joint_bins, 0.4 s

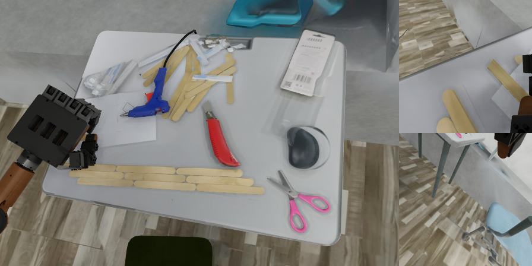R joints 85 -98 57 70 -104 -126 -42, 335 -560 118, 79 -1 -61, 3 100 1, 150, tips -94 -46 167, -184 -207 116, -161 -231 111, -38 -91 42, -19 -109 35. L joints -132 -63 -20 50 -104 43 -122, 682 264 12, 22 15 -96, 94 24 25, 13, tips -96 84 139, -80 92 138, -56 107 136, -37 91 42, -19 109 35. Camera 435 -242 727, 34 28 -90, 21 -95 -22

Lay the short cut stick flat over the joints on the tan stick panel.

128 128 128 128 128 128 128 255 128 128 128 128 128 128 128 128 128 128 128 128 128 128 128 129 130 129 131 127 129 128 21 128 128 128 128 128 128 128 128 128 128 128 128 128 128 128
